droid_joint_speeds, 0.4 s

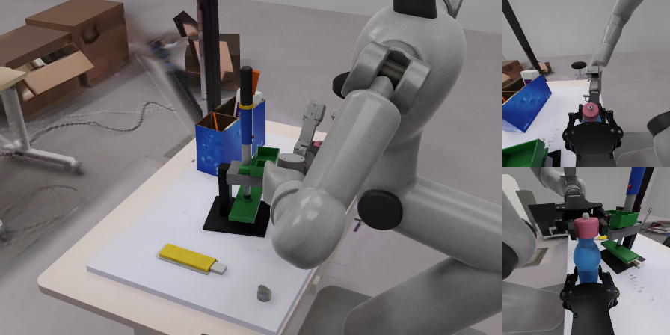R joints 10 60 -76 -88 32 -45 25, 194 -82 97, 16 97 -17, 99 -16 0, 47. L joints -19 50 74 -114 -27 -5 -21, 196 -74 199, 4 -97 -24, -100 -4 -1, 37. Camera -165 1132 935, 35 -76 -54, -91 -42 0

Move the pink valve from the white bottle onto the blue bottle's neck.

[0.00, 0.00, 0.00, 0.00, 0.00, 0.00, 0.00, 0.97, 0.00, 0.02, 0.00, 0.00, 0.00, -0.02, -0.01, 1.00]
